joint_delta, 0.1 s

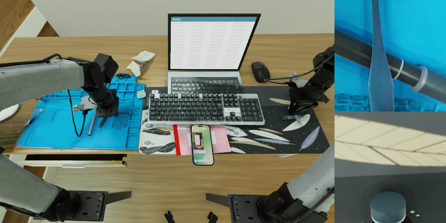R joints -27 131 103 -74 6 -25, 337 -492 19, -23 0 -97, -2 -100 1, 11. L joints -15 106 67 -50 1 -113, 314 212 23, 1 -1 -100, 99 14 1, 13. Camera 56 -5 551, 45 2 -89, 2 -100 -1

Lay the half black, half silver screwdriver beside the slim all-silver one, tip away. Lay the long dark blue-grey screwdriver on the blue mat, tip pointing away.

R500498504495500500489 L500500500500500500487
